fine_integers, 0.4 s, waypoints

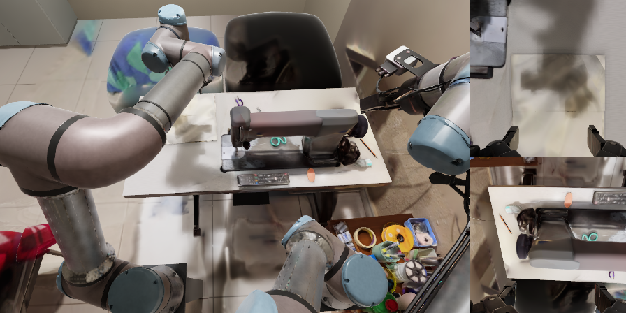R 371 -336 425, 49 -2 -87, 0 100 -2, 88. L 683 183 174, 0 0 -100, -3 100 0, 80. Camera 2 41 889, 48 -3 -88, -5 -100 0
37106,-33640,42531,-88,26291,-259,8754,68317,18327,17427,-427,31376,28,8027

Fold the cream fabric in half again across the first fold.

37107,-33639,42531,-89,26291,-259,8760,69497,20515,6574,-429,31387,33,7971
